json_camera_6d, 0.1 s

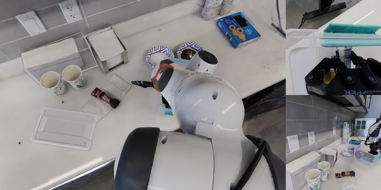R 129 55 875, -22 51 83, -97 -22 -12, 36. Camera 863, 0 -40 -92
{"arm": {"position": [0.129, 0.055, 0.875], "rotation": [-0.119, 0.830, -0.544, -0.968, -0.218, -0.120], "gripper": 0.036}}

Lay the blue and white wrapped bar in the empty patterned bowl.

{"arm": {"position": [0.131, 0.043, 0.861], "rotation": [-0.107, 0.754, -0.648, -0.968, -0.227, -0.104], "gripper": 0.000}}
